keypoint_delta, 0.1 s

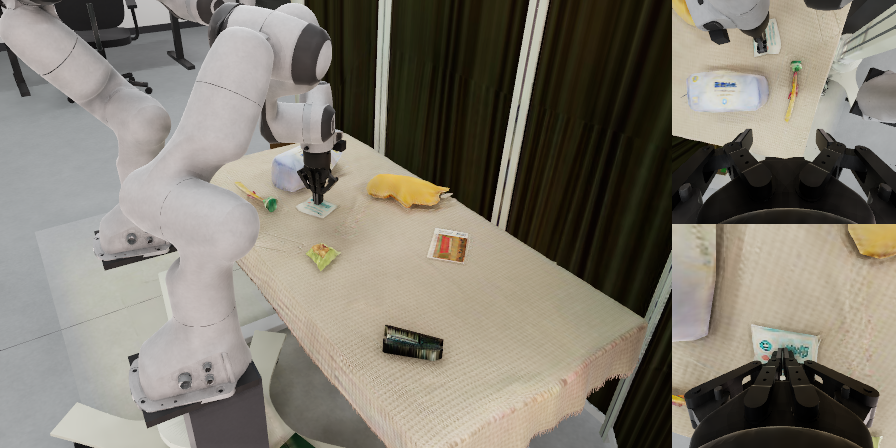R -53 748 1329, 0 100 -1, 84 -1 -54, 2. L -246 493 1427, 0 100 0, -71 0 -71, 85. Camera 777, 0 53 85, 100 0 0

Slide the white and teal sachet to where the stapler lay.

R495508486503500499496500504 L500500500503501503497500497
